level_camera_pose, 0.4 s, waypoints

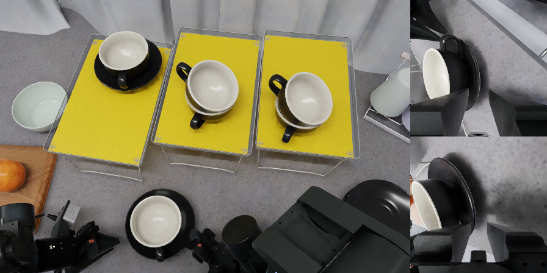R -37 717 84, -70 68 22, 56 72 -41, 24. L -204 693 88, 67 70 22, -62 70 -36, 26. Camera 752, -2 90 43, 100 2 0
R491679271430568522556572459024 L449673272567570522438570464026

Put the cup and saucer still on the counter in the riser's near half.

L452679271570568520442571460025
